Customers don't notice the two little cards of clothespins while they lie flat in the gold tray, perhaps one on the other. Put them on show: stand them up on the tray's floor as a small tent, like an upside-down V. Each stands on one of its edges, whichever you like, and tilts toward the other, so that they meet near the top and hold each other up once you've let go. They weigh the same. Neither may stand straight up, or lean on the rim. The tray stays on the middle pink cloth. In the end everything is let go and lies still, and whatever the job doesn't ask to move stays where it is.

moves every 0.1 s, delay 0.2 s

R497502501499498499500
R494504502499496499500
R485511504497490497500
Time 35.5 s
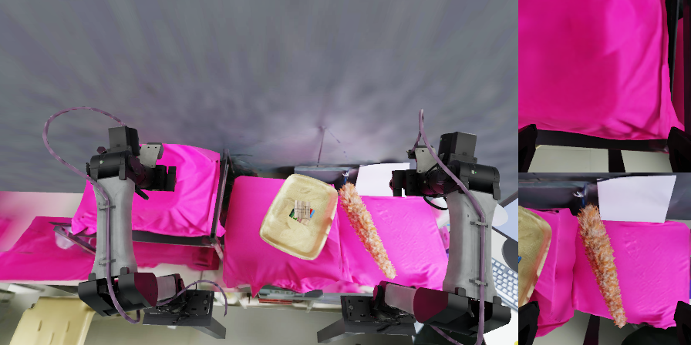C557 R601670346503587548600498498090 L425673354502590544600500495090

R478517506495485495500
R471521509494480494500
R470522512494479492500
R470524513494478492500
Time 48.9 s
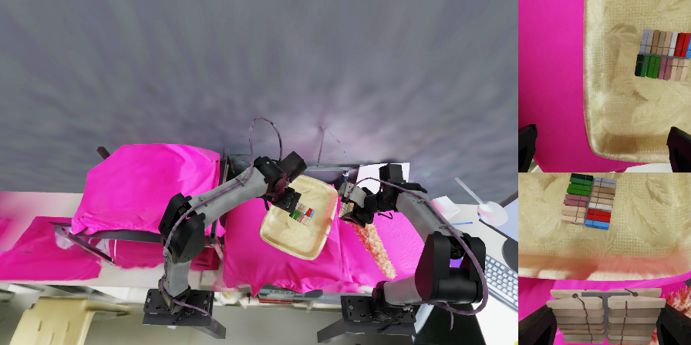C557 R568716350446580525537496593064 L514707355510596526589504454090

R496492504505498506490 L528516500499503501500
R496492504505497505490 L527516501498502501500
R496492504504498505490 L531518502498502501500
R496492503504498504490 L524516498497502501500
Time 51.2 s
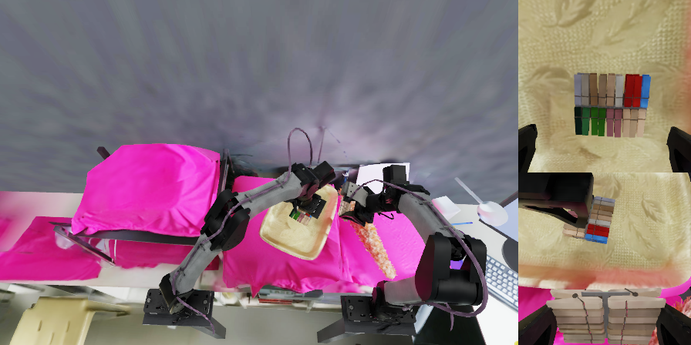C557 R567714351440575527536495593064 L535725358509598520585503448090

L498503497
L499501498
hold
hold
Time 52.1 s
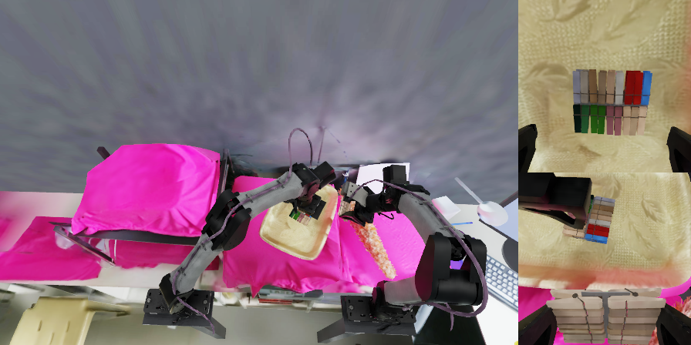C557 R567714351440575527536495593064 L534727357507598518585503448090

L502519503495500501500
L500516502495500502500
L499511504496500501500
L499509506
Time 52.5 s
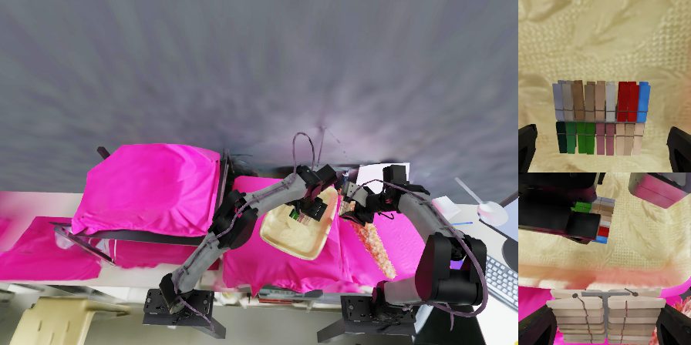C557 R567714351440575527536495593064 L537734357506599513585502447090

L496510505497499502500
L496507504
L497507504
L496507503
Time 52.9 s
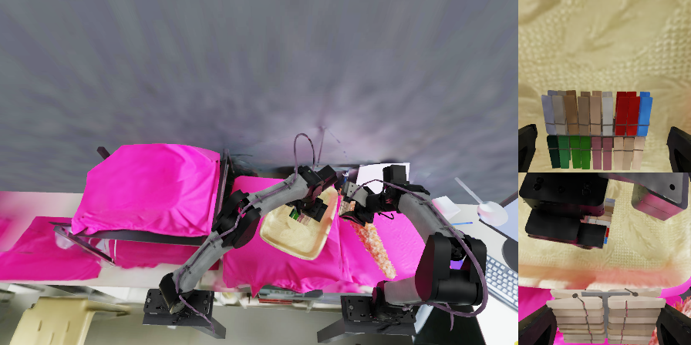C557 R567714351440575527536495593064 L538737358505599511585501447090

L496507504498500501500
L496505504
L496504504
L497501503
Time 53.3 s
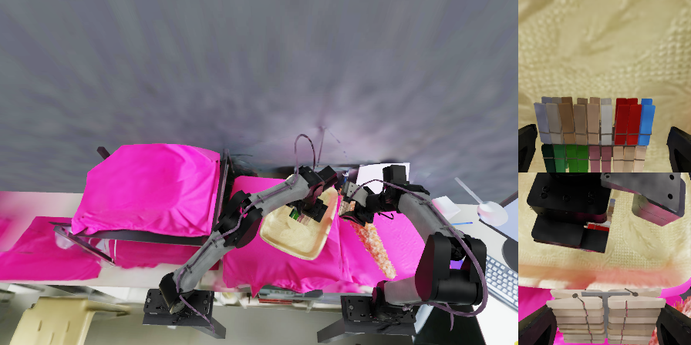C557 R567714351440575527536495593064 L538739358505599510585501447090

L498500502
L498500502
L497501501
L497501501
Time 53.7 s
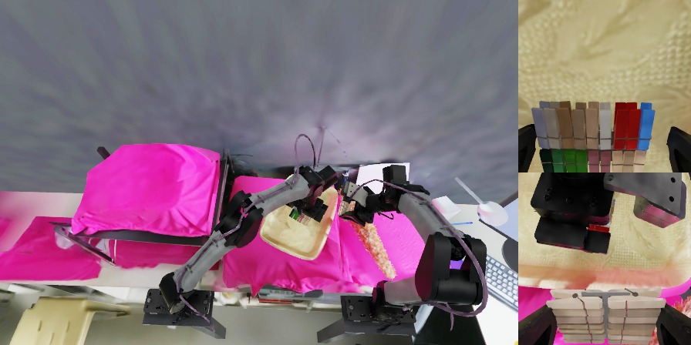C557 R567714351440575527536495593064 L538738358505599510585501447090

L497502501
L497502501
L497502501
L497502501
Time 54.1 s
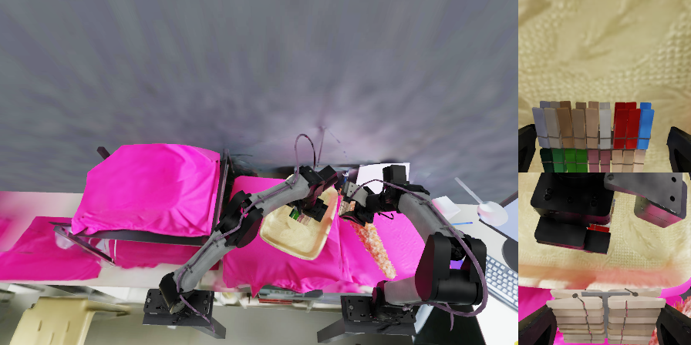C557 R567714351440575527536495593064 L538738358505599509585501447090

L497501501
L497502501
L497502501
L497502501
L497502501
L497502501
L496502502
L494502503
L493503503
L492503504
L492503504
L494502504
L494502504
L494502504
L494502504
L494502504
L494502504
L494502504
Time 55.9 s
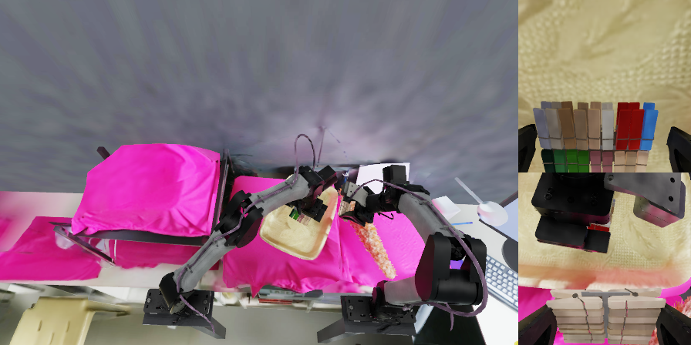C557 R567714351440575527536495593064 L538739358505599509584500447090

L495502503
L495502502
L495502502
L495502502
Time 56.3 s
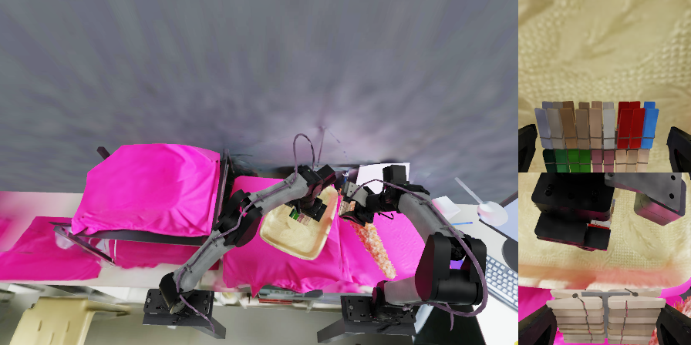C557 R567714351440575527536495593064 L538738359506599508584499446090

L495503502
L495503502
L496502502
L495502502
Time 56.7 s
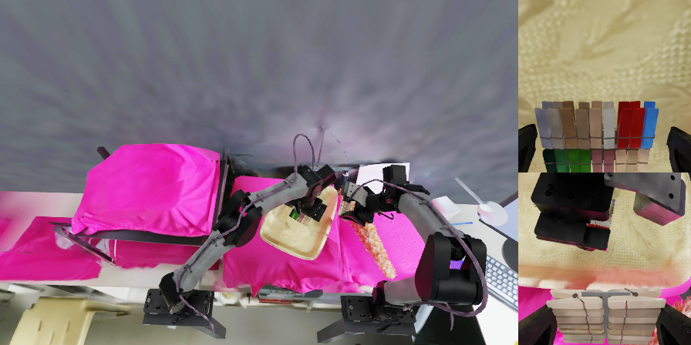C557 R567714351440575527536495593064 L538738359506599508584499446090

L496502502
L495502502
L496502502500499501472
L495503502500499501472
L499501500500500500485
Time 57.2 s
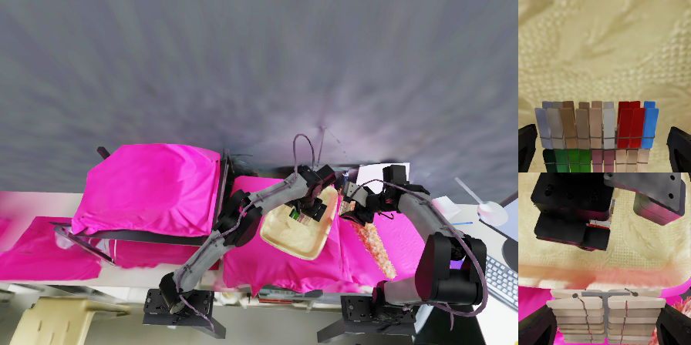C557 R567714351440575527536495593064 L536739359504599509585501447077

L502502497500501500491
L502502497500500501491
L502502497500500501490
L502497497500502500490
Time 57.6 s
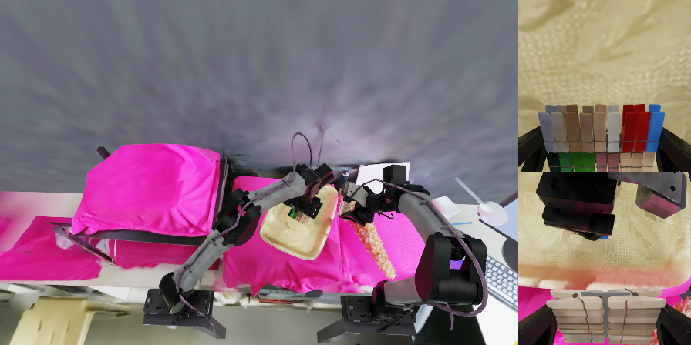C557 R567714351440575527536495593064 L536739360505599509585500447072

L502492497501503499490
L502479497502506496490
L502467498503509493490
L503459499504513489490
L508451501506516484490
R499500500 L512452501508519480490
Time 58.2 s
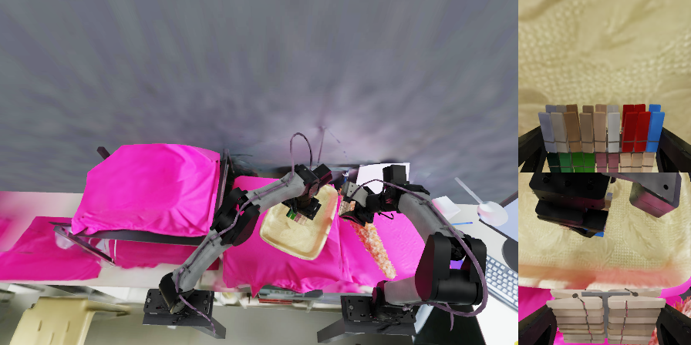C557 R567714351440575527536495593064 L533737359506600507581499442072

L515458501509521478490
R495500500501500501490 L516465500509523477490
R492500500501500502490 L518469501509523476490
R488500500501501504490 L519468502510524475490
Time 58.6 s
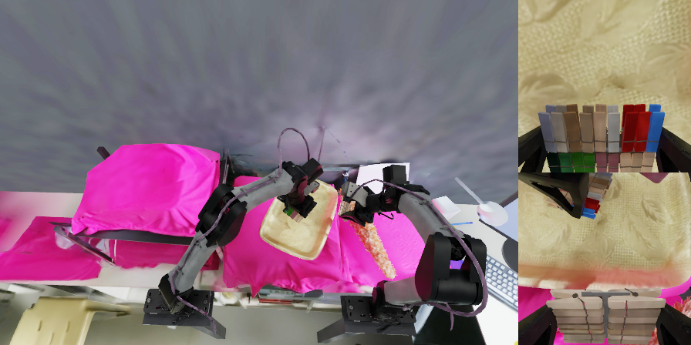C557 R567714351440575527536494593064 L531730358520598508570491429072

R484501499501501505490 L521464503510524474490
R481502497501500506490 L522461503511525474490
R480501496502500507490 L522460502511525473490
R481499497502501507490 L520462500511526473490
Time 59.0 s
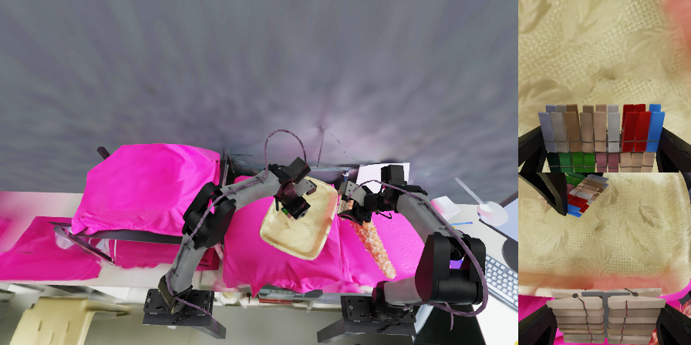C557 R564714352438573528536495593064 L530729358537593505552484416072

R481498498503501507490 L518464498510526474490
R481498498503501507490 L518465498511526474490
R481498498503501507490 L517466498511526473490
R481498498503501507490 L516466497511526473490
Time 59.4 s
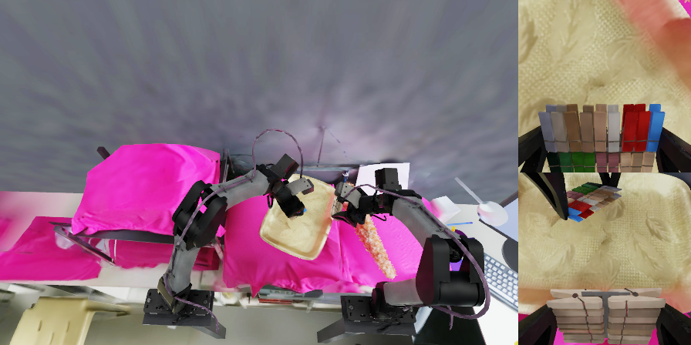C557 R559715351435570530537495593064 L530726359554584500530481407072

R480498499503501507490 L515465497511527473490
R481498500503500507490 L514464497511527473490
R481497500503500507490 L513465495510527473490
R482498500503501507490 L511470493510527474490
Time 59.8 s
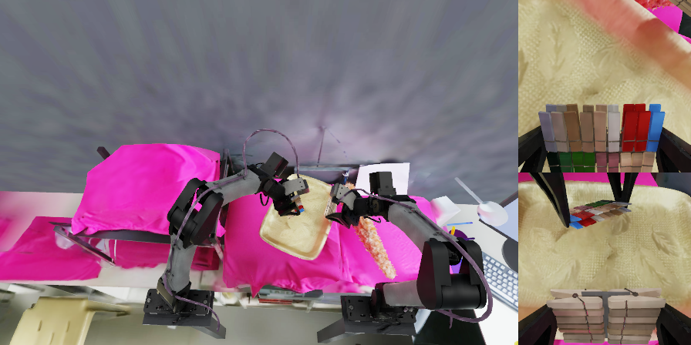C557 R554715351431566531538496592064 L530724359568573492507483402072

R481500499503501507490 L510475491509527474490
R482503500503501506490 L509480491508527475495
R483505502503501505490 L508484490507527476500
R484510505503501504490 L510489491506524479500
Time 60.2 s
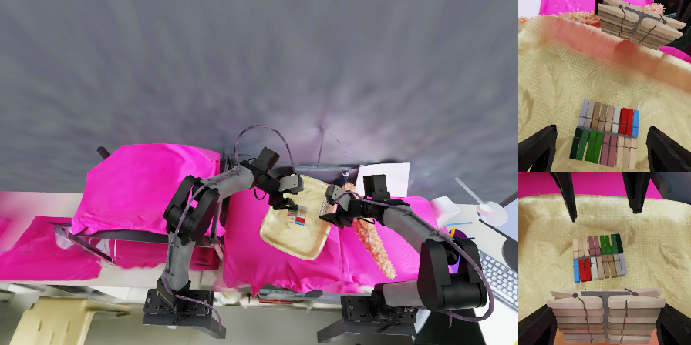C557 R549716351428561532538497592064 L529720359579558479480493402062

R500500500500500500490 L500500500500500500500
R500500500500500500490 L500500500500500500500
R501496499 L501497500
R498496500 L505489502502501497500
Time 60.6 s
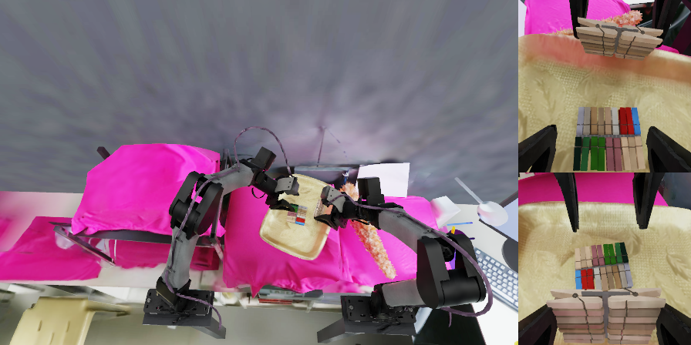C557 R547718351427561531539499592064 L528724359579555474473494404062

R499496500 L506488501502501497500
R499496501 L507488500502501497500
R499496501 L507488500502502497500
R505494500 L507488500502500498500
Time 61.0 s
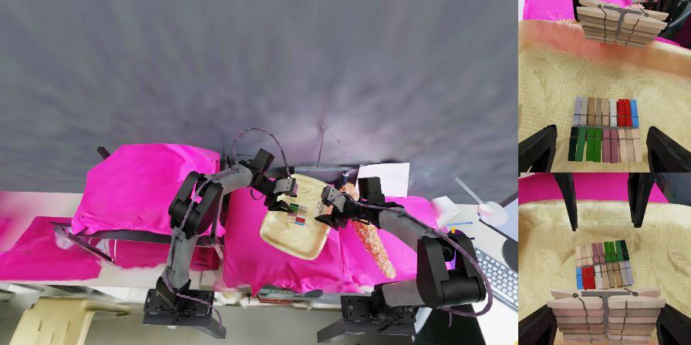C557 R547718351427561531539499592064 L528724359579555474473494404062

R512492499 L507488500501497500500
R524488498 L508489500500493502500
R530484497503499500490 L508488499499489504500
R526485495503497500490 L510483499500489504500
R520487491502496500490 L512479501500486505505
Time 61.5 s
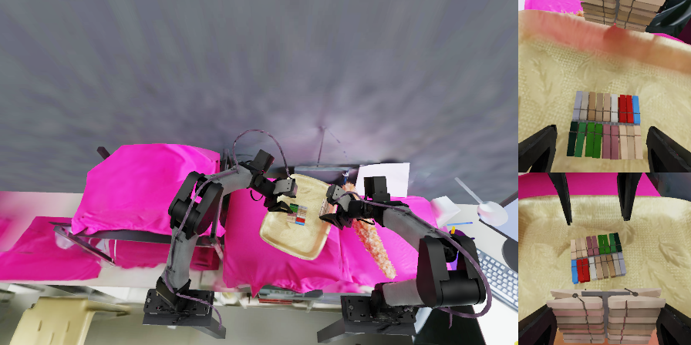C557 R554716352428561534541499591064 L526727360578558477479490403062

R515491489501495501490 L515478500500485505505
R510493490501496501490 L514481499500486504500
R505495492501496501490 L513482500499484506500
R499497493501496501490 L512483501498481507500
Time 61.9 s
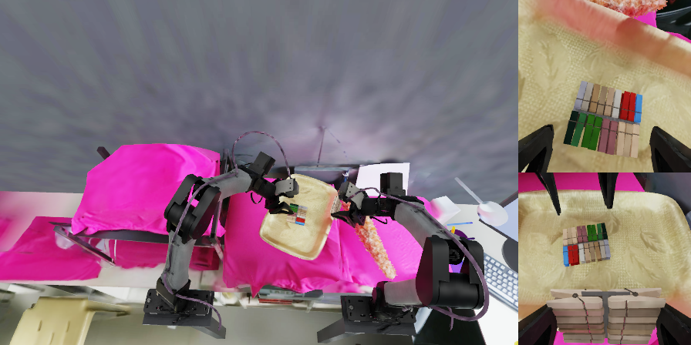C557 R562713352428560534541498591064 L527726359575564486494486401066

R497497495501497501490 L512483501498478509505
R498498496 L513482500498477510505
R498498498 L513482501498476510505
R498498498 L511483502497475510500
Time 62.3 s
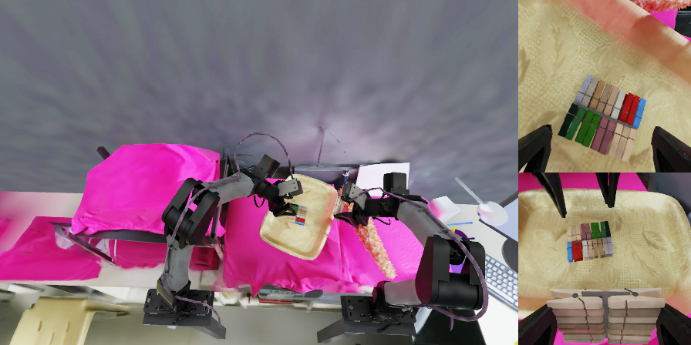C557 R562713351427560532539498592064 L528726359569573496514482403071

R498498498 L510482503497475510500
R498498498 L510479504498474510500
R498498498 L512476505499474510505
R498498498 L511477504498474510505
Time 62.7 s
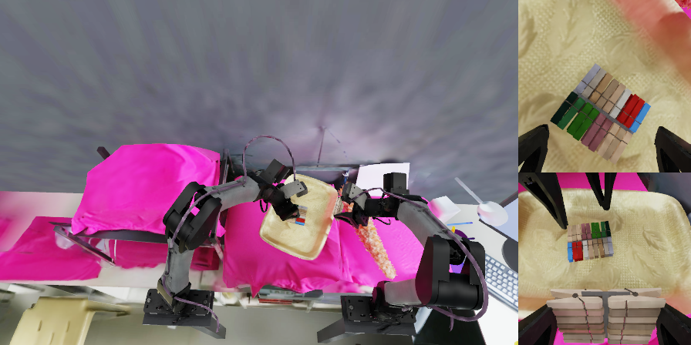C557 R562713351427560532539498592064 L528728358556582506538480410073

R499498498 L510480502498474510505
R499498498 L508486501497474511500
R499499498 L506493499495474513500
L505498498494474514500
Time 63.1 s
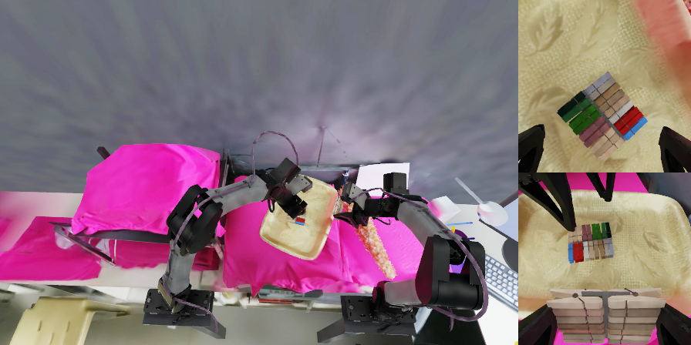C557 R561712350426560532538498592064 L530723359543589517563484424080

L504500496494474514505
L502499495495474514505
L502497494495474514505
L502497494495474515500
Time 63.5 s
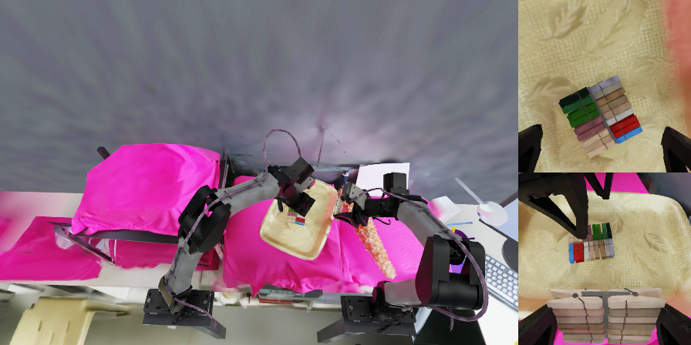C557 R561712350426559532538498592064 L531724359528594518579488439084

L501497493495475514500
L498498491495476514500
L496498490496481512500
L495497490497485510500
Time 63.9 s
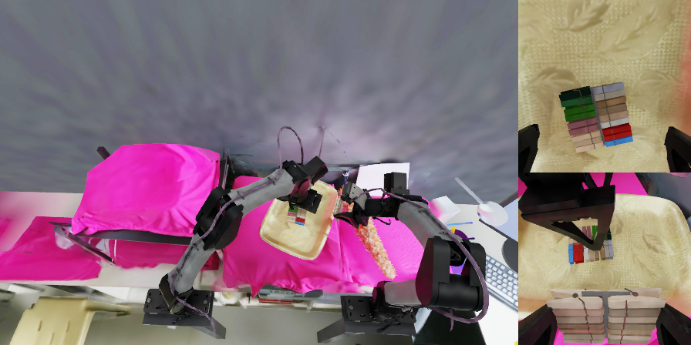C557 R561712350426559532538497592064 L534724360514597518591495459087

R500501499 L495497490499491508500
L498496491500495505500
L501496492501497503500
L504496494
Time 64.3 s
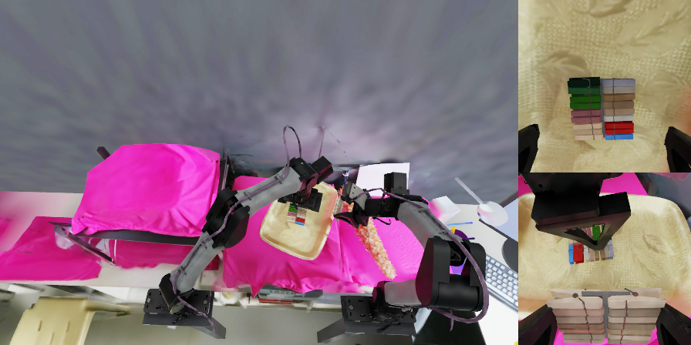C557 R561712350426559532538497592064 L531724359504599515595500470087

L506496495
L506495495
L506496496
L506495496
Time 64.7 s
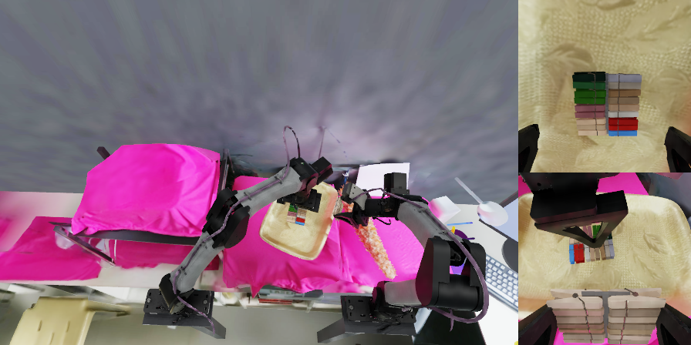C557 R561712350426559532538497592064 L531724358503599514596501472087

L506495496
L507495496
L507495496
L507495496
L507496496
L506496496
L507500496
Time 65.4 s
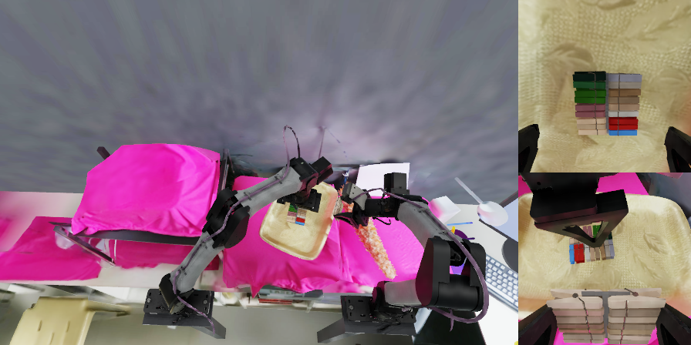C557 R561712350426559532538497592064 L531724358503599514596501472087

L508503496501499500500
L511512496499498499500
L513521496497497499500
L513526497496498498500
L513525497496498498500
L513516497497499497500
L511513499497499498500
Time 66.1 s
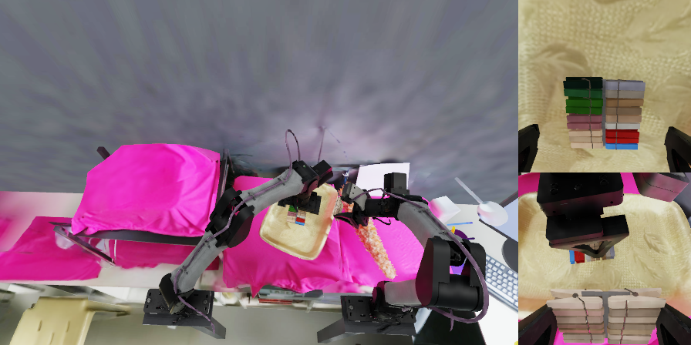C557 R561712350426559532538497592064 L532732358502599511596500473087

L509511500498499499500
L508510501498499499500
L508504501
L509501501
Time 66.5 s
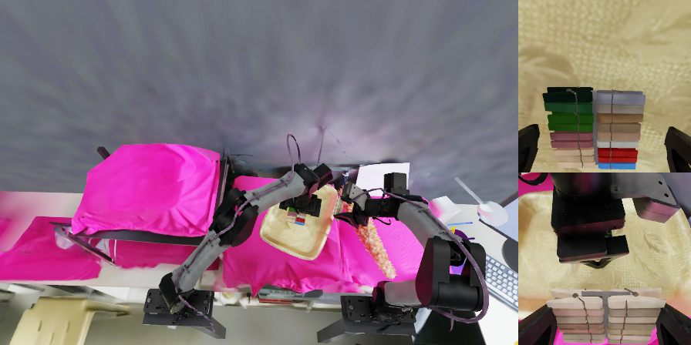C557 R561712350426559532538497592064 L533737358501600507596501474087

L509499501
L508499500
L508499499
L505499497500500501500
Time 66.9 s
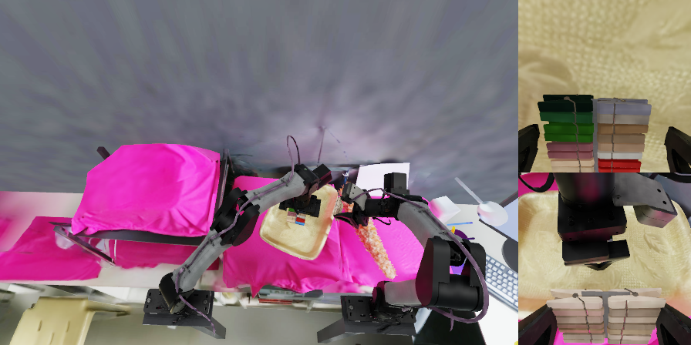C557 R561712350426559532538497592064 L533738358502600507597500474087

L502499494500501503500
L501499493500501503500
L502498493
L503498494
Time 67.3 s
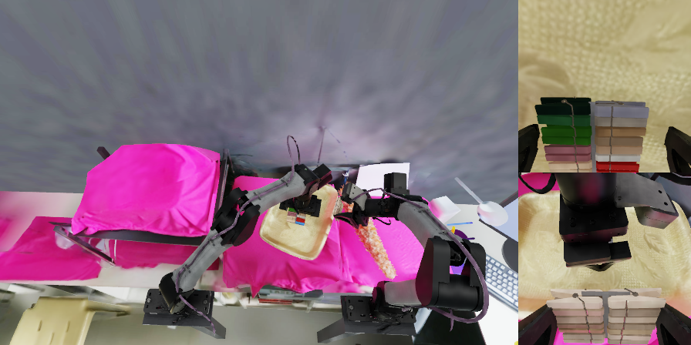C557 R561712350426559532538497592064 L533738358501600507597500474087

L503498494
L504498494
L504498494
L504498494
L504498494
L504498494
L504498494
L504498494
L504498494
L503498497
L503498498
L503499498
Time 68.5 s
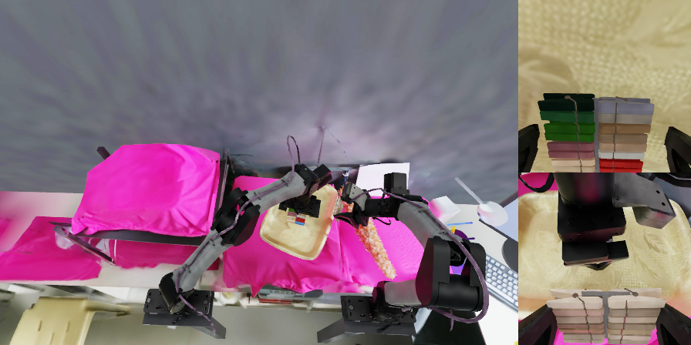C557 R561712350426559532538497592064 L533738358501600506596501474087

L502500498
L502500499
L502500499
L502500499
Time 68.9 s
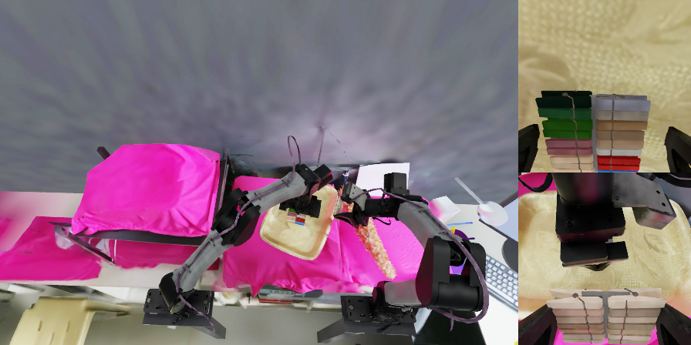C557 R561712350426559532538497592064 L533738358500600506596501473087

L502499499
L502500499
L502500499
L502500499
L502500499
L502500499
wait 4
L499501502
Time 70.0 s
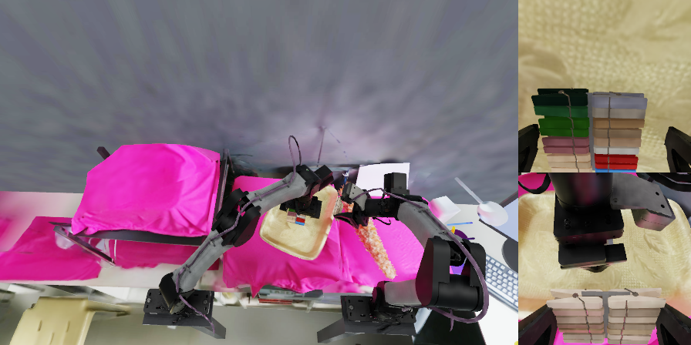C557 R561712350426559532538497592064 L533738357500600507596502473087

L498502502
L497503503
L495504504
L495504504
L496503503
L498501502
L498500502
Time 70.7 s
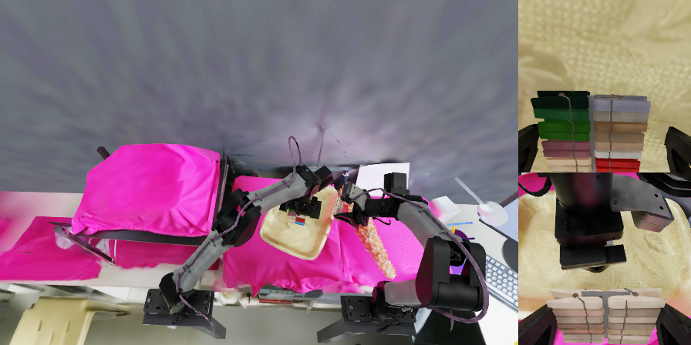C557 R561712350426559532538497592064 L533739357500600506596502473087

L498500502
L498500502
L498500502
L498500502
L498500502
L498500502
L498500502
L498500502
L498499502
L498500502
L498499502500500500470
